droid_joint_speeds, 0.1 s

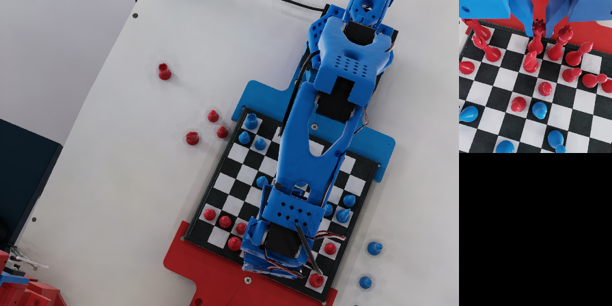R joints -2 49 -28 70 105, 262 16 57, 0 1 -100, 22 -98 -1, 7. Camera 335 -12 725, -24 -10 -97, -40 92 0

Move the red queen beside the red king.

[0.00, -0.11, 0.19, -0.10, 0.00, 1.00]
